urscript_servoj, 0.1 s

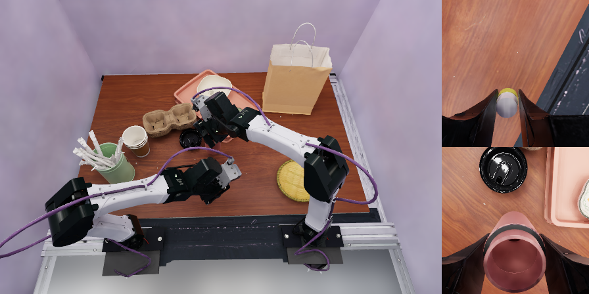R joints 47 105 88 -32 0 -1, 332 36 149, 45 46 -77, 72 -69 0, 58. L joints -64 75 42 -18 0 1, 143 19 78, 28 -56 -78, -90 -44 0, 25. Camera -165 15 947, 49 -1 -87, -2 -100 0
servoj([0.8127, 1.8359, 1.5301, -0.5580, 0.0037, -0.0225]) # right
rq_move(82) # right
servoj([-1.1149, 1.3114, 0.7398, -0.3134, 0.0070, 0.0250]) # left
rq_move(180) # left

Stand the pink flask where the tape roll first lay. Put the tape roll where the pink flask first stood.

servoj([0.8121, 1.8484, 1.5245, -0.5526, 0.0040, -0.0130]) # right
rq_move(205) # right
servoj([-1.1150, 1.3125, 0.7355, -0.2987, 0.0102, 0.0225]) # left
rq_move(255) # left
